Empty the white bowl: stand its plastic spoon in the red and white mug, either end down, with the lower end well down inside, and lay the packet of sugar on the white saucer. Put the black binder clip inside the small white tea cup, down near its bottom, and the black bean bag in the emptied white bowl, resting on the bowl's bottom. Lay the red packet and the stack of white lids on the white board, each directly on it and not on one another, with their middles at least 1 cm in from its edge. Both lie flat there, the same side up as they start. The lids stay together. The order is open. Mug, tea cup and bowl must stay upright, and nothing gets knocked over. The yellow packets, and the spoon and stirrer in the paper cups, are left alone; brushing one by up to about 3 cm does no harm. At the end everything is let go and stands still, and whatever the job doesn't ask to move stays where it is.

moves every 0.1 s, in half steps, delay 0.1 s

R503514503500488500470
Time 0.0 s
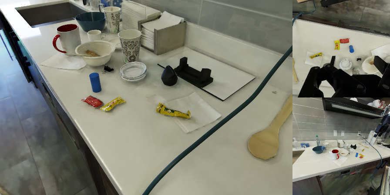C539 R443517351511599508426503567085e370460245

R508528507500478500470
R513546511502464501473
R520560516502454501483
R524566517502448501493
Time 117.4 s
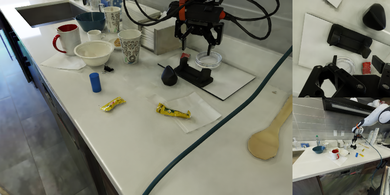C539 R537575400506600507411502546078e435469341

R404488447488468511500e465438449
R424492456491474507500e475450455
R437496463494478506500
R446498468495480507500
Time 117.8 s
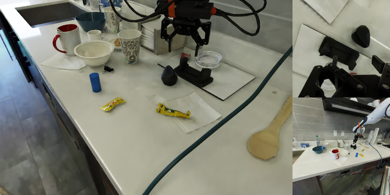C539 R527574394502600503407501537078e430462337

R450500474496482505500
R455502478497484503500
R460500482497484503500
R467500484497486501500
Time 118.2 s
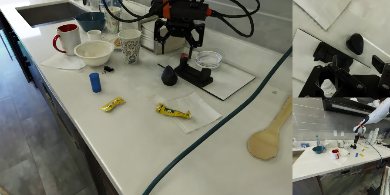C539 R522575392500600501406499533078e429460335

R475502487497488501500
R479508488498488499500
R481512489498488499500
R484510490498490499500
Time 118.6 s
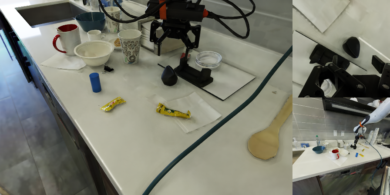C539 R519576391498600500405498531078e428459334

R490504492499490497500
R493500495499492497500
R495498496501492498500
R495498496501492498500
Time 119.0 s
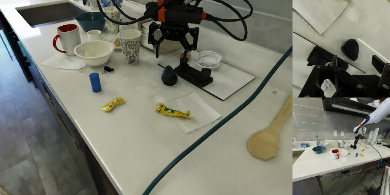C539 R518577390498600499405498530078e428459334

R495498496501492498500
R497498497501494498500
hold
hold
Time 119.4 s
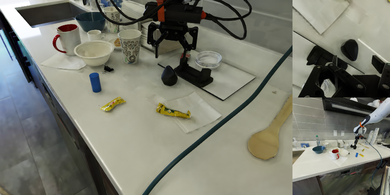C539 R518577390498600499404499527078e428458334

hold
hold
hold
hold
